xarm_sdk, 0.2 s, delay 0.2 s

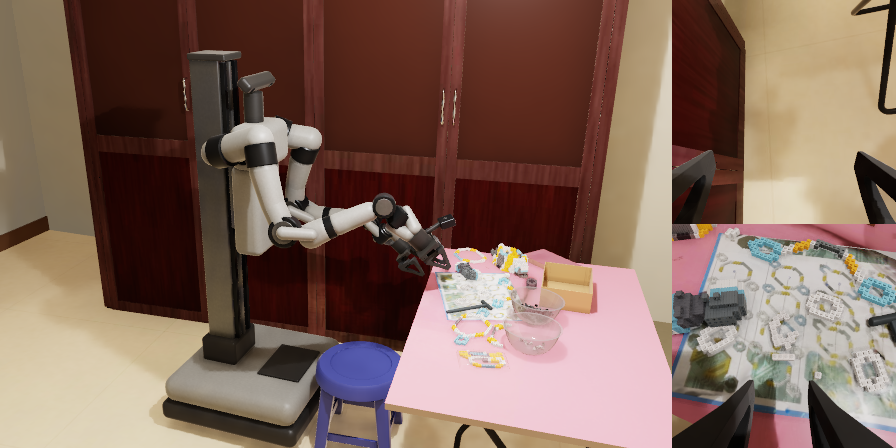R 650 -72 83, 64 31 -70, 43 -90 0, 34. L 518 279 -88, 73 14 -67, 1 -98 -20, 89. Base. Camera 941 -1770 820, -32 88 -34, 94 34 0
right.set_servo_cartesian([650.4, -72.2, 83.0, -179.9, -45.7, 25.7])
right.set_gripper_position(318)
left.set_servo_cartesian([517.8, 278.8, -88.4, -163.5, -45.9, -11.7])
left.set_gripper_position(843)
base.move(0.0, 0.0, 0.0)

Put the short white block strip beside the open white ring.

right.set_servo_cartesian([649.4, -72.5, 80.6, -179.6, -45.3, 25.4])
right.set_gripper_position(320)
left.set_servo_cartesian([517.9, 278.7, -88.3, -163.6, -46.0, -11.6])
